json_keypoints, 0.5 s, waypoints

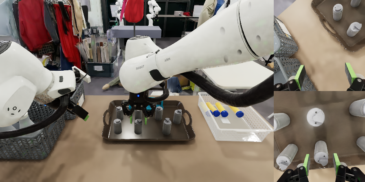R 519 -5 70, -1 0 -100, -9 -100 0, 54. L 478 228 142, 48 -20 -85, -52 -85 -9, 85. Camera -17 0 532, 86 0 -51, 1 -100 0
{"right": {"points": [519.7, -4.7, 189.8, 522.3, 32.4, 69.8, 515.5, -41.4, 69.8]}, "left": {"points": [420.2, 252.7, 244.5, 450.0, 183.9, 137.1, 505.0, 272.8, 146.8]}}

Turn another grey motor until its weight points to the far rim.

{"right": {"points": [519.7, -5.3, 178.2, 521.1, 11.5, 58.2, 518.0, -22.0, 58.2]}}
